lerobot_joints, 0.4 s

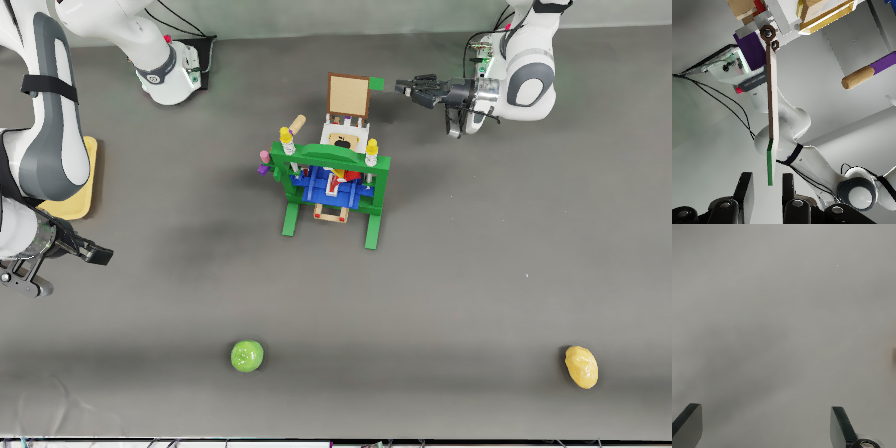R joints 38 22 -40 -94 10 101 24, 601 -497 280, -16 -6 -98, -45 -89 13, 80. L joints 9 0 -29 -169 -100 92 15, 187 167 221, -18 -98 -1, 89 -16 42, 20. Camera 827 39 1061, -32 -4 -95, 0 100 -4
{"right_j1.pos": 37.5, "right_j2.pos": 21.8, "right_j3.pos": -40.2, "right_j4.pos": -93.6, "right_j5.pos": 9.6, "right_j6.pos": 101.2, "right_j7.pos": 24.4, "right_grip.pos": 95, "left_j1.pos": 9.2, "left_j2.pos": 0.4, "left_j3.pos": -29.2, "left_j4.pos": -169.0, "left_j5.pos": -100.2, "left_j6.pos": 91.9, "left_j7.pos": 14.9, "left_grip.pos": 23}

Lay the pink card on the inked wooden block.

{"right_j1.pos": 35.2, "right_j2.pos": 19.4, "right_j3.pos": -42.4, "right_j4.pos": -102.6, "right_j5.pos": 10.4, "right_j6.pos": 109.3, "right_j7.pos": 18.6, "right_grip.pos": 95, "left_j1.pos": 9.2, "left_j2.pos": 0.4, "left_j3.pos": -29.2, "left_j4.pos": -169.0, "left_j5.pos": -100.2, "left_j6.pos": 91.9, "left_j7.pos": 14.9, "left_grip.pos": 24}
